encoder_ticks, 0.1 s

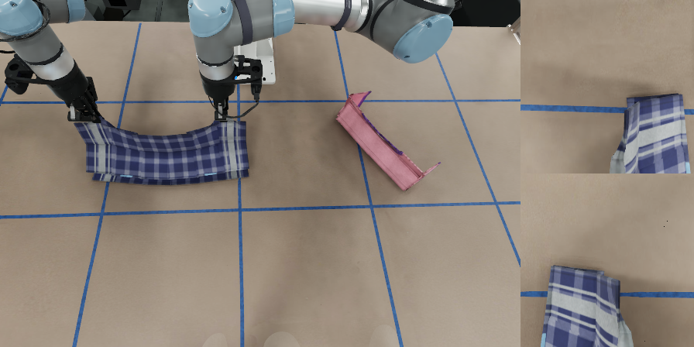R joints 44 -85 123 -93 119 146, 390 -380 175, 0 0 -100, -100 2 0, 11. L joints -26 -149 -90 -74 -107 -161, 391 -48 173, 0 1 -100, 100 -2 0, 12. Camera 851 -5 809, -41 7 -91, 5 100 5
2548,1076,3446,995,3399,3707,11,1750,352,1026,1208,825,218,12

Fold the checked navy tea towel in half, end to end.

2532,1058,3449,1019,3391,3722,0,1761,366,1016,1200,832,210,0
